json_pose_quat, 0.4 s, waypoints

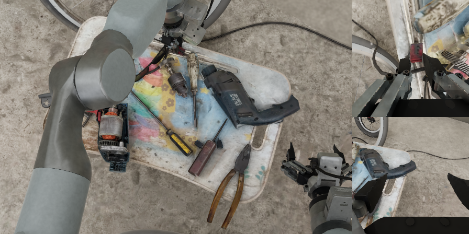R 421 -205 178, 81 14 -57, 17 -99 0, 92. L 648 156 14, -3 -10 -99, -97 24 0, 20. Camera 115 31 1223, 27 7 -96, 24 -97 0
{"right": {"position": [0.421, -0.205, 0.178], "rotation": [0.038, -0.884, -0.075, -0.460], "gripper": 0.092}, "left": {"position": [0.648, 0.156, 0.014], "rotation": [0.042, 0.614, -0.788, 0.031], "gripper": 0.020}}

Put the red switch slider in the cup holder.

{"left": {"position": [0.646, 0.152, 0.020], "rotation": [0.048, 0.617, -0.785, 0.034], "gripper": 0.000}}
